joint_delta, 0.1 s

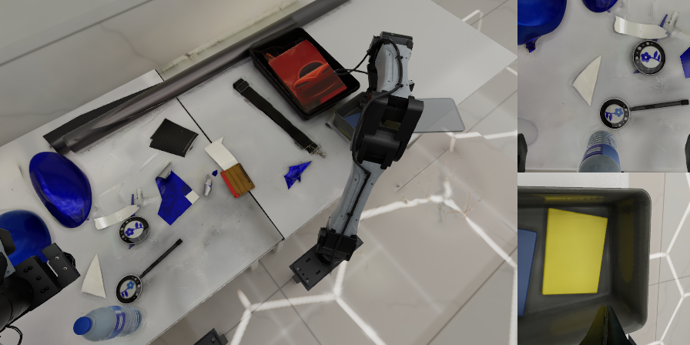R joints -53 126 116 -85 24 35, 190 -597 122, -36 -19 -91, -93 0 37, 0. L joints 13 77 98 -85 6 11, 271 275 300, 45 0 -89, 1 -100 0, 98. Camera 9 0 810, 35 -26 -90, -60 -80 0

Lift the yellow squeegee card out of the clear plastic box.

R497496493509501495500
